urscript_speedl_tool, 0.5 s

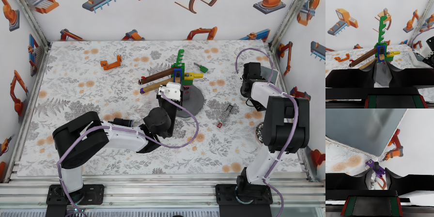R 454 870 526, 67 68 29, 64 -73 24, 42. L 47 730 514, 19 -15 97, 98 -4 -20, 27. Camera 948, 1 87 50, 100 -1 0

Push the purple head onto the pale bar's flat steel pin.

speedl(in_tool([-0.001, -0.001, 0.002, 0.00, 0.00, 0.00]), a=5) # right
rq_move(140) # right
speedl(in_tool([0.000, 0.000, 0.000, 0.00, 0.00, 0.00]), a=5) # left
rq_move(179) # left
